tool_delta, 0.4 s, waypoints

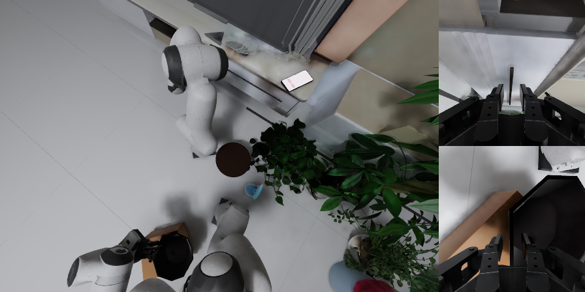R -311 789 -338, 41 89 -17, 81 -45 -39, 27. L 3 723 655, 100 1 6, 1 -100 6, 24. Camera 825, 1 97 23, 100 -1 0

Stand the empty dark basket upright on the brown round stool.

R493500516500497499473 L502500482502500504552
